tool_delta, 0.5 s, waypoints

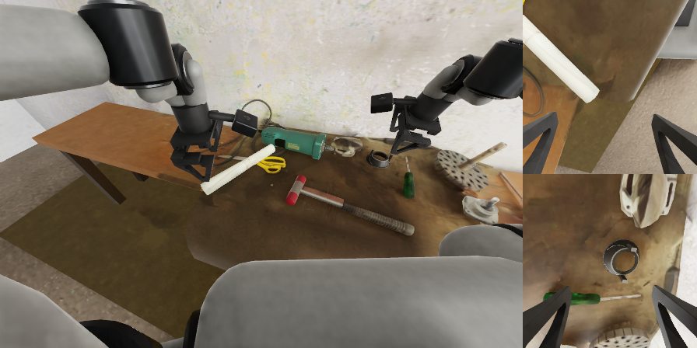R 343 293 401, -6 97 24, 31 -21 93, 78. L -121 258 292, 0 100 3, 0 3 -100, 89. Base. Camera 411, -2 72 70, 100 3 0

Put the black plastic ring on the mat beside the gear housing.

R499498501501500500501 L500500500
